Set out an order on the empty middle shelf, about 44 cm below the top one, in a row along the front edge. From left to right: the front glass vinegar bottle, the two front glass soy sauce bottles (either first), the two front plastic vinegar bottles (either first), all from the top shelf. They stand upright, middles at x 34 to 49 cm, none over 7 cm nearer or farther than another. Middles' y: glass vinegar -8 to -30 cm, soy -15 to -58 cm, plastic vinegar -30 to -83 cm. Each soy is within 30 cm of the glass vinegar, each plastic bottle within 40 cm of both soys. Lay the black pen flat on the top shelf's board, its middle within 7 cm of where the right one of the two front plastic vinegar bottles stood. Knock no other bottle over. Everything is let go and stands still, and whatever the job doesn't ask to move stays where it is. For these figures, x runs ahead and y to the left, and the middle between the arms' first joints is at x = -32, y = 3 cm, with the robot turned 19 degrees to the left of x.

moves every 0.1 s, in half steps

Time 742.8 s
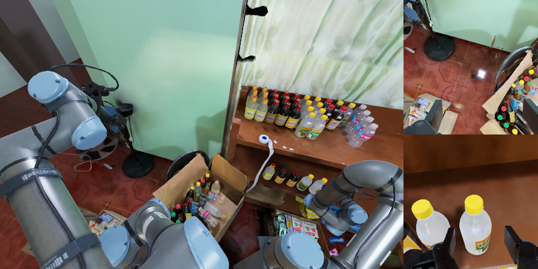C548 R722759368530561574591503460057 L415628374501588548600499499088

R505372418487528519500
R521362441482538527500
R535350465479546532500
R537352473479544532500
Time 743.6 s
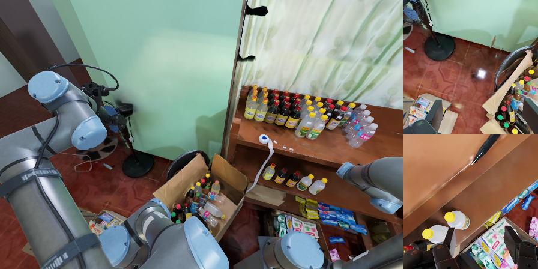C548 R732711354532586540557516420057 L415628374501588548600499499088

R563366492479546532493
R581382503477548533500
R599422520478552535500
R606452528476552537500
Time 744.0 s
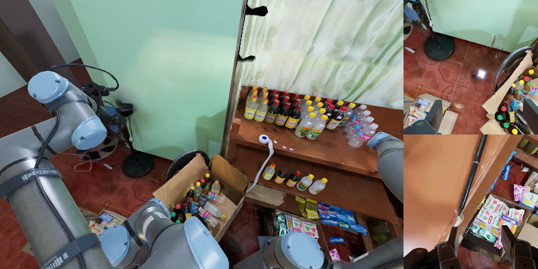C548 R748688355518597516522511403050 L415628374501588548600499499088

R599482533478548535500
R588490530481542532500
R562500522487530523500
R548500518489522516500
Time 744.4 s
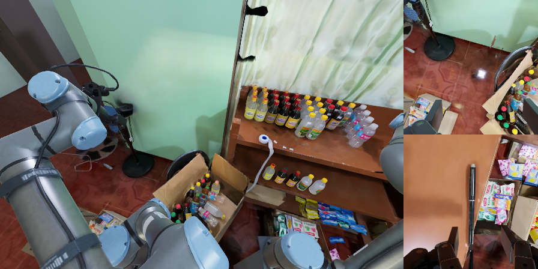C548 R763686361502600502496502400050 L415628374501588548600499499088

R521500508494512508500
R511500503497506503500
hold
hold
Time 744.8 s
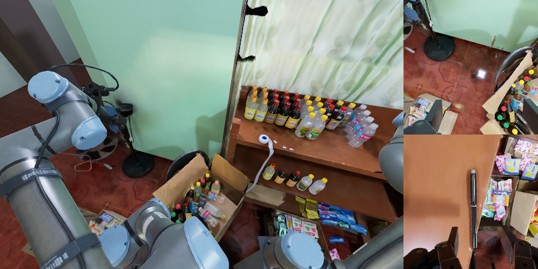C548 R765686362500600500493500400050 L415628374501588548600499499088

hold
hold
R503516501500500500479
R501530504500500500479
R502550506500500500480
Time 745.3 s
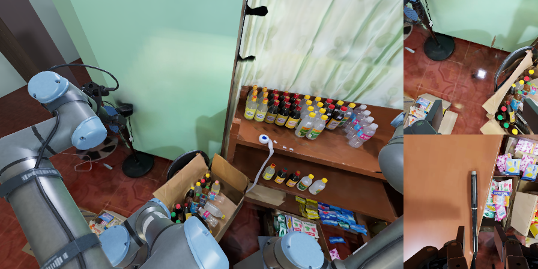C548 R765688362500600500493500400035 L415628374501588548600499499088

R502558506500500500494
R500558506
R499550504
R499536503
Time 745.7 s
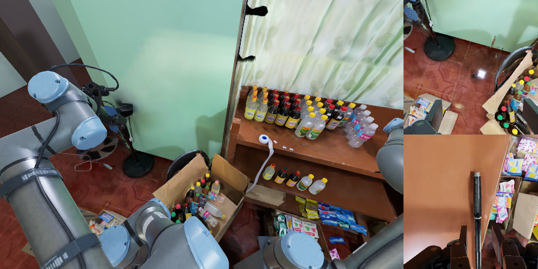C548 R766699363500600500493500400029 L415628374501588548600499499088

R499528503
R498518501
R498514501
R499508503500500500470
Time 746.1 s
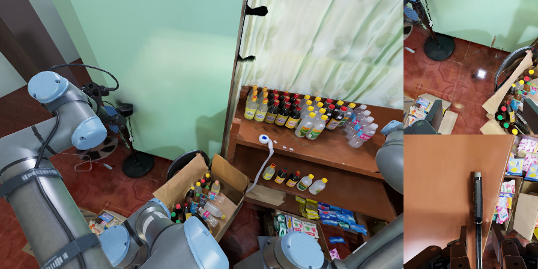C548 R765701363500600500493500400029 L415628374501588548600499499088

R499506503500500500470
R499504503500500500471
R498504501500500500485
R498504501500500500491
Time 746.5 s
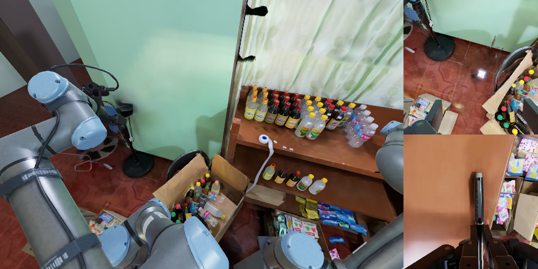C548 R766702363500600500492500400009 L415628374501588548600499499088

R498502501500500500491
R498502501500500500491
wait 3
R496492501
R494482502501502502491
R480460509501504502491
R468444517500506500491
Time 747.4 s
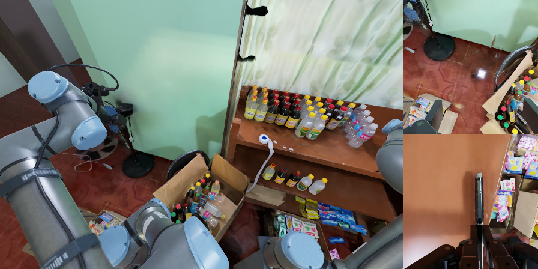C548 R764698363499600500491500400009 L415628374501588548600499499088

R433454534499508498491
R407476543500510500491
R382490558502512499491
R375492560502512499491
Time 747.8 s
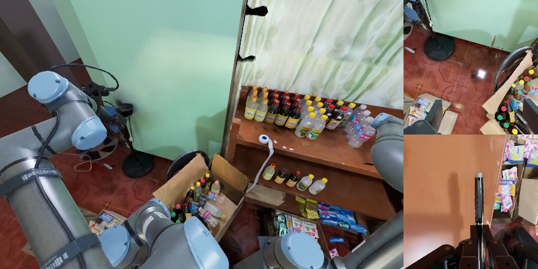C548 R746694371500600500484500401009 L415628374501588548600499499088

R368494565500512500491
R369496562500512500491
R369496562500512500491
R369496562500512500491
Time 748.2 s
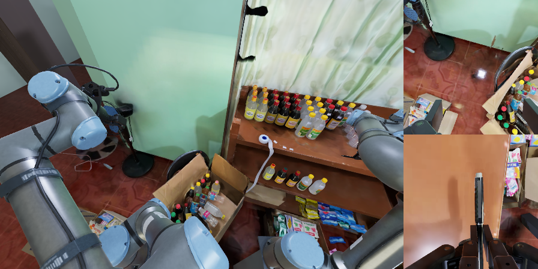C548 R722693383500600500477500403009 L415628374501588548600499499088

R369496562500512500491
R369498562502512499491
R366498561501512497491
R367496563500512500491
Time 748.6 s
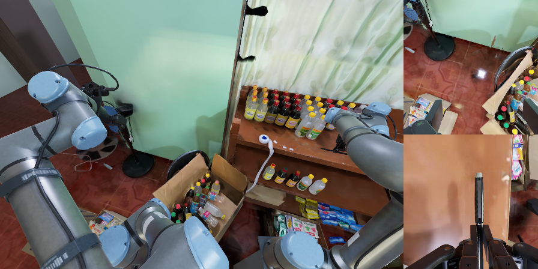C548 R698693394500600500469500405009 L415628374501588548600499499088

R385504555500510500491
R402514549500508500491
R434530536
R457538529
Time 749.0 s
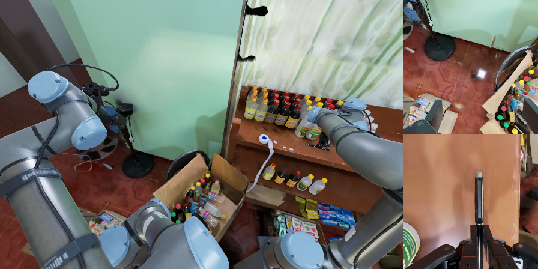C548 R682696402500600500465500406009 L415628374501588548600499499088

R482536516
R489530510
R494518506
R495514504
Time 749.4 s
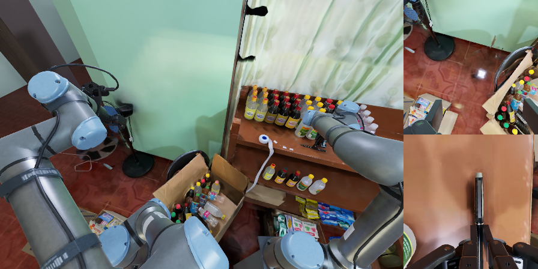C548 R680701404500600500465500406009 L415628374501588548600499499088

R497506503
hold
hold
hold
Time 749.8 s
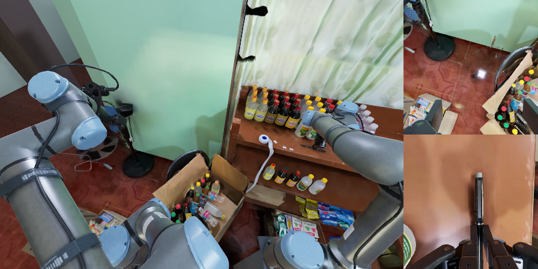C548 R680702405500600500465500406009 L415628374501588548600499499088

R498500501500500500527
R498500501500500500527
R500492500500500500527
R500484500500500500517
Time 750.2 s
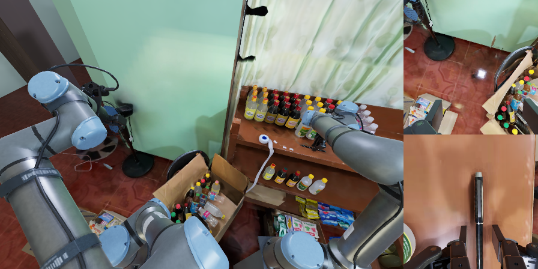C548 R680701405500600499465499406033 L415628374501588548600499499088

R499462496500500500506
R498444494
R493422477502500499540
R486412463502500499540
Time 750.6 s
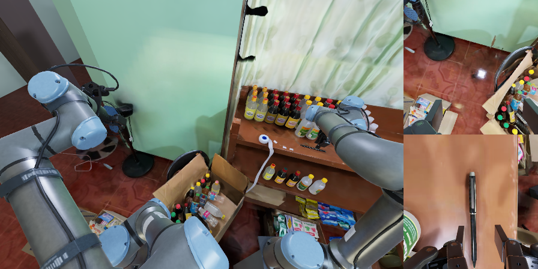C548 R679691402500600500465500406042 L415628374501588548600499499088

R482414451500500500540
R482426451500500500540
R485446461500500500528
R490460470500500500516
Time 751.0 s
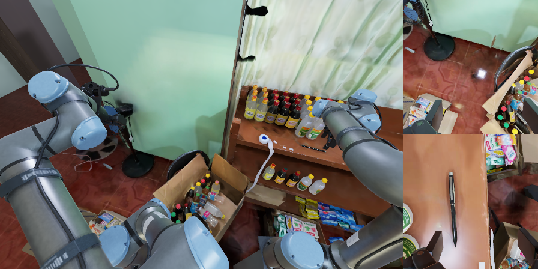C548 R676678394500600500465500406085 L415628374501588548600499499088

R495482485
R498492494
hold
hold
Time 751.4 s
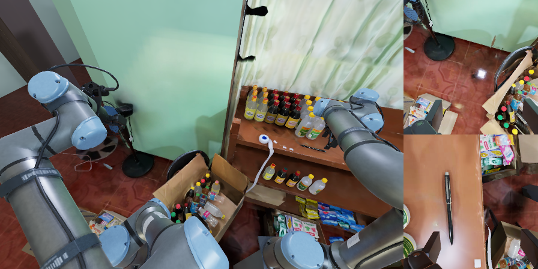C548 R675677393500600499465499406087 L415628374501588548600499499088

hold
hold
hold
hold
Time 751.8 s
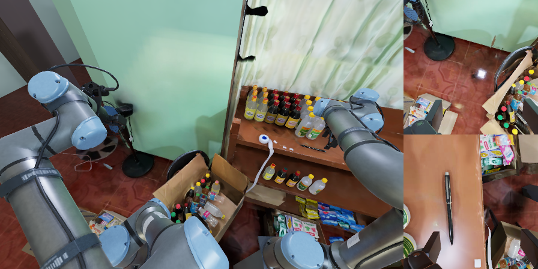C548 R675677393500600499465499406087 L415628374501588548600499499088

hold
hold
hold
hold
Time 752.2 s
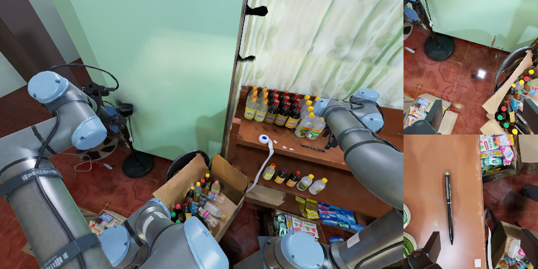C548 R675677393500600499465499406087 L415628374501588548600499499088

hold
hold
hold
hold
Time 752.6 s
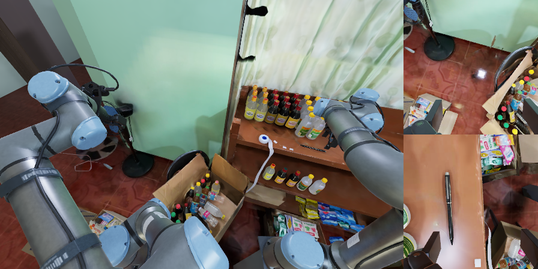C548 R675677393500600499465499406087 L415628374501588548600499499088

done
